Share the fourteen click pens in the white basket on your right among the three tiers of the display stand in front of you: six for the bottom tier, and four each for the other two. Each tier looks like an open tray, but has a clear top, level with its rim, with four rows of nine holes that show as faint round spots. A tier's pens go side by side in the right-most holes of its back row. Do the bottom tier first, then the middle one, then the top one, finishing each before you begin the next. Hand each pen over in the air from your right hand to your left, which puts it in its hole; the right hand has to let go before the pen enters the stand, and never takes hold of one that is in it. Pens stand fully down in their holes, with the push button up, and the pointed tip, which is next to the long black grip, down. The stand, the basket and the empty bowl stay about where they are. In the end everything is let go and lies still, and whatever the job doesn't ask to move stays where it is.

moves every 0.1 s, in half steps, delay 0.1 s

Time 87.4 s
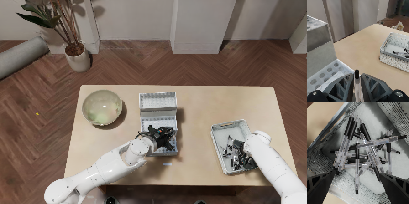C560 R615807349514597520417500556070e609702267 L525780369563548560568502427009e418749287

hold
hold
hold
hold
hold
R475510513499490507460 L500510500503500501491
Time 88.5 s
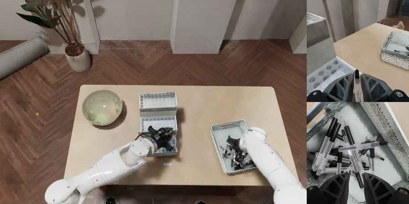C560 R605811354503598519411494545019e606705272 L525783370563548561568503427009e418750287

R467538519496482511500 L500516500
R474546516495478513500 L500520500
R488544507496488506500 L500528500
R495538502 L500532500
R496528502 L500534500
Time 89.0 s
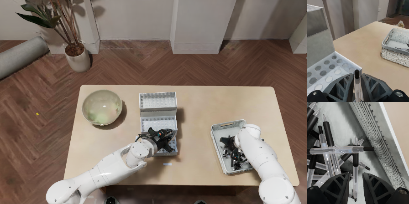C560 R598820359492599515407488533018e600712280 L525788370563548561568503427009e419751287

R497522503 L499532498
R497512503 L499524498
R496506502 L500516500
R499500503500500500482 L500508500502500499514
R498498501500500500482 L500506500502500499507
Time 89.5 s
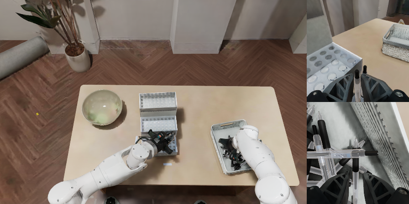C560 R598823359493599515406488533014e598714281 L525794370563548561568503427010e419753286

R500496511501500502492 L492496492
R504496518501500502493 L484484488
R508498523502500499493 L477468482
R507500521 L472460477
R503480512e487488510 L472452477
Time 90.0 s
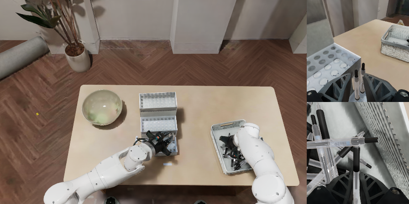C560 R599822362492598516407487533008e597715283 L522790367563547561568503427016e416752284

R502460504e498468501 L473452479e471494480
R504434505 L484468489e485500487
R508422503 L494488496
R510438502
R510440502508502492493 L496500502
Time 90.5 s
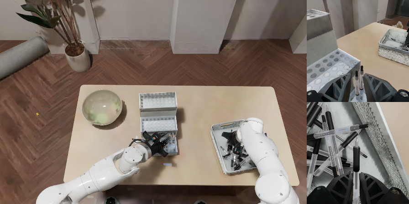C560 R600811363492598516406487533008e597708282 L519783363564547561568503427016e411751281

R510442498510504487493 L496500502
R504440500513502490493 L496500502
R504450500511502491493
R505466498507502495493
R505472498507502495493
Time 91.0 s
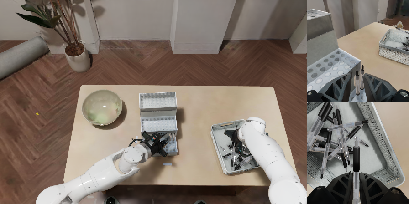C560 R602799363501597523406493534008e602699275 L519783363563547561568503427016e411751281

R511478495508502492493
R507480495508502492493
R507484495508502492493
R507484495506502493493
R507484495506502493493
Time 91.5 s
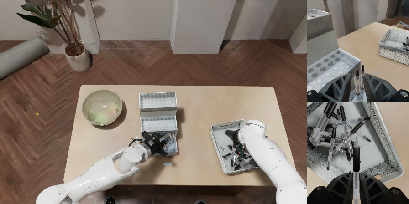C560 R603794362508595529407497536008e605696271 L519783363563547561568503427016e411751281

R505484498507500495492
R505490496505500496493
R505494498
hold
hold
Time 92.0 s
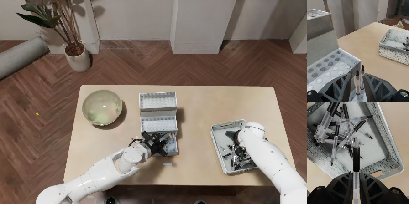C560 R604792361511594533407499536008e607694267 L519783363563547561568503427016e411751282

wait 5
R489498500506488504493 L521480497494502496508
R476496500513476510492 L541460495490504491508
R470496496516474511493 L558442498490504487505
R470494496515474509493 L561446499490504487500
R479496496510484507492 L542464501494502492500
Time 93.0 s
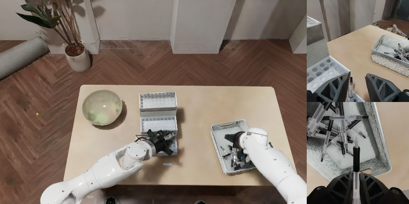C560 R600791361501591542402492520008e610696262 L526776362567548556567494426023e415751285

R474496496511484506492 L537472505494502492500
R460494498518476507493 L544472505489504490500
R452494495519474509492 L550468504488504488500
R449494494519476509493 L544472507488504488500e540508515
R447494495522474506493 L537480505486504489500
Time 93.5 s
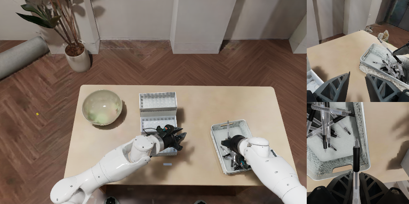C560 R590789361487583554401486498008e615699255 L537769363573547550563481425023e423751289

R447496493522474506493 L533484505485504487500
R447496493522476506493 L528488505486504489500
R447496493522476506493e512528477 L525488507486504489500
R446500491521476504493e510528483 L522488506486506489500
R448500492522480506493 L519490505487504490500
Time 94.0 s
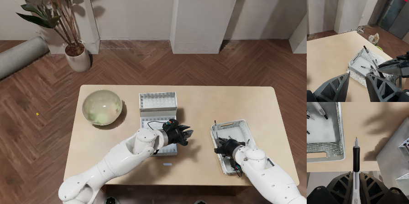C560 R577786361470569566405486472008e618704249 L544766363580545541558465426023e430752292

R468502492512488503493 L511492504491502495500
R474500492512488501493 L512492501491504495500
R471494498518484501493 L512492503490504493500
R473502494514488502493 L512492503492502492500
R480502494512488501493 L512494501490502493500
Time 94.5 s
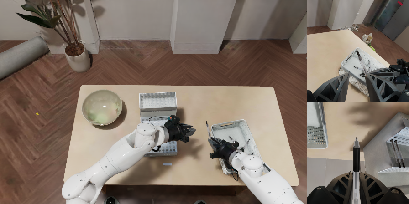C560 R568785360459557571410490457008e619707247 L547765364583544534553455428023e433751293

R482498495513488501493 L512494501490502493500e507486510
R488498497513490501493 L511494504493502494500e505484511
R491500495510492502493 L506498504495502498500
R495498498512492501493 L508498503492502497500
R496494500517490499493 L513496501491504495500
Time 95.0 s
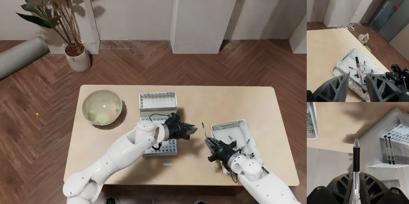C560 R564783360452547574415495447008e619708247 L549764364586542530550448431023e434749295

R497494497517488499493 L512492503490504493500
R498500496509494500493 L508494503494502496500
R504504498 L505496502
R502504499 L504496498e497490503
Le495490504
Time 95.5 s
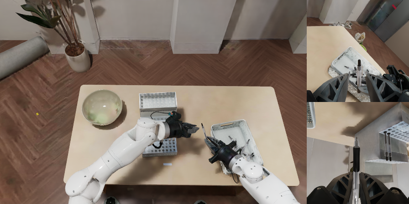C560 R563781360447540575418501442008e619709247 L551764365587541526547443433023e436749295

hold
hold
hold
hold
hold
hold
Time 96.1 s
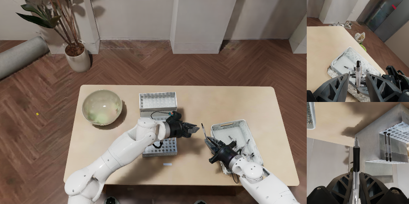C560 R563782360448540575418501442008e619709247 L551764365587541526547443433023e436748296

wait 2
L518508505
L534516509501498497500
L543518507
L538520507500500496500
L529516507
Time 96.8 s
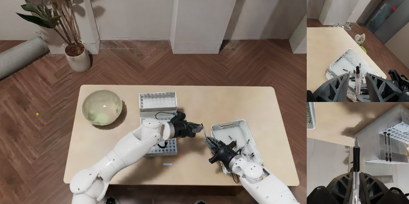C560 R563782360448540575418501442008e619709247 L557766366588539527547442433023e441748297

L522512506
L512504501500500500476
L504500498500500500476
L502500499500500500489
L500500500500500500491
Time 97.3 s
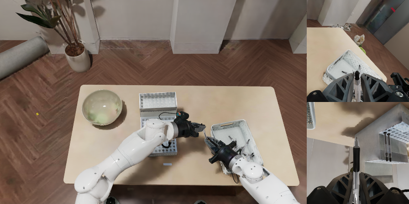C560 R563782360447540575418500442008e619709247 L560768367588539528546442433010e444748297

R499498498500500500514 L500500500500500500491
R501498497500500500514 L500500500500500500491
R510492487500500500511
R516488478
R536490469487508501500 L482506499503500503491
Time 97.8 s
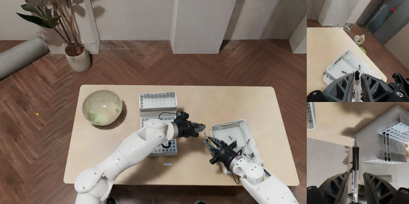C560 R564781358447541575419501442021e620710244 L560768367588539528546442433010e443748297

R551494467472516501500 L464510498507498506491
R562496477472518501500 L451518498510496507491
R565500489477518502500 L447518495509498505491
R553504496485514500500 L459516496506498504491
R551512497483514501500 L459514496506498504491
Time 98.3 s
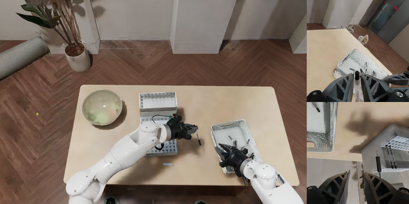C560 R577783351456557569412489454021e622714233 L551770367586540532550449430010e436749295

R561526495474518501500 L452516490507498506491
R543516499484514498500 L463514495504498505491
R538514501484514498500 L467512495507498506491e478512484
R545524498475520498500 L461512495510498507491e471512480
R551524502473524494500 L455514496507496506491
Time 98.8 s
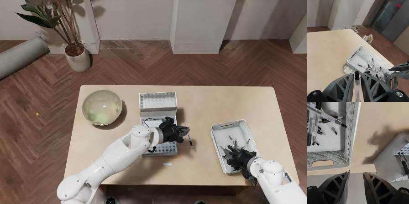C560 R589789349466570563407481470021e622713234 L541773366584542536553456428010e428751291

R542522501473524494500 L459512496510496507491
R537524499473524494500 L465510496510496507491
R534524498473524494500e495488537 L467512495508498508491
R528520499473524494500e493490538 L471512498508498508491
R524524496473526494500 L473510499510498507491
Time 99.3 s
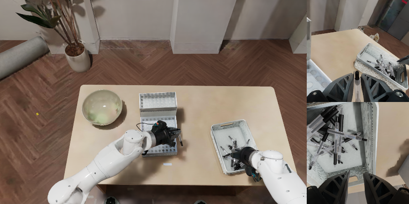C560 R600795349482585550402481498021e620708242 L532775365580544542558465426010e420751287

R521524497474526492500 L477510497510498509491
R519518498476526491500 L479510498508496509491
R515514500478526490500 L482508499508496508491
R515512500479526487500 L484508498508498508491
R512512501479528487500 L485510500508498508491
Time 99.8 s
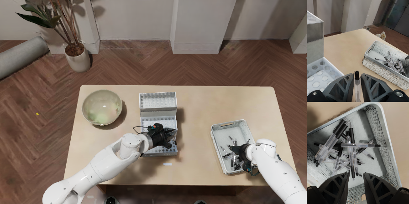C560 R606800348499595532404490527021e616704254 L526777366575545548562475426010e416751285

R509512500479528487500 L487508501510498507491
R511512500480528485500 L487508501508498509491
R511510500482526484500 L489508500508498509491
R508510499482526484540 L490506502508498509491
R508512499484528483540 L490506502508498508491
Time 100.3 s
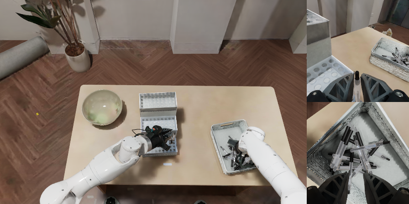C560 R608802348516598513415507552028e608701268 L523779366571547553565486425010e414750284

R508512499484528483535 L491506504508498508491
R508512499483528481516 L492506506508498509491
R509512500487528480506 L492504508508498509491
R504512500487528480500e452532550 L494504507508498509491
R504512498487528480500 L496506506508498509491
